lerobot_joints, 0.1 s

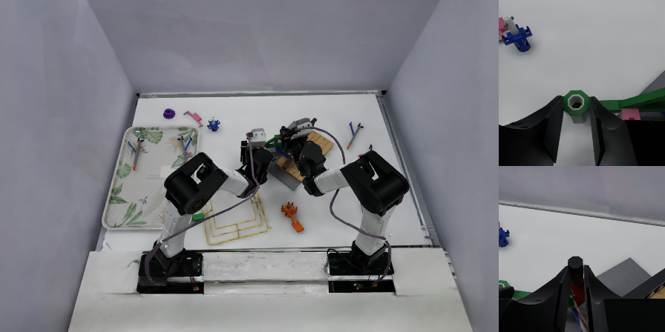R joints 32 107 40 72 14 0, 436 -76 157, 95 32 5, 32 -95 -2, 15. L joints -48 119 56 46 -56 -9, 418 51 85, 97 16 -18, 15 -99 -7, 28. Camera -173 54 959, 50 0 -87, -1 -100 0
{"right_j1.pos": 32.2, "right_j2.pos": 107.4, "right_j3.pos": 39.9, "right_j4.pos": 71.6, "right_j5.pos": 13.8, "right_j6.pos": 0.0, "right_grip.pos": 18, "left_j1.pos": -47.7, "left_j2.pos": 118.6, "left_j3.pos": 55.8, "left_j4.pos": 46.4, "left_j5.pos": -55.6, "left_j6.pos": -9.3, "left_grip.pos": 34}

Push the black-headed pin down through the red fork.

{"right_j1.pos": 32.4, "right_j2.pos": 107.3, "right_j3.pos": 40.0, "right_j4.pos": 70.0, "right_j5.pos": 14.5, "right_j6.pos": -0.1, "right_grip.pos": 14, "left_j1.pos": -47.7, "left_j2.pos": 118.6, "left_j3.pos": 55.8, "left_j4.pos": 46.4, "left_j5.pos": -55.6, "left_j6.pos": -9.3, "left_grip.pos": 0}
